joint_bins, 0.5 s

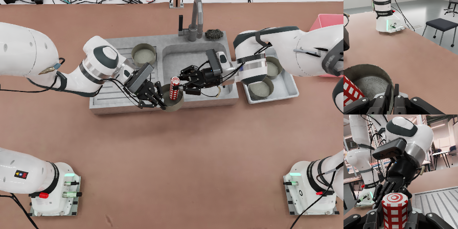R joints 45 22 -7 -130 115 103 -141, 341 26 237, -18 98 -4, 97 16 -20, 38. L joints -14 11 -26 -137 -71 122 138, 265 72 190, -47 -71 -52, -83 56 0, 9. Camera -99 33 1037, 36 1 -93, 0 -100 -1

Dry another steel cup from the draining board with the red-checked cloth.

134 127 136 127 139 136 125 0 128 127 128 128 128 128 128 0
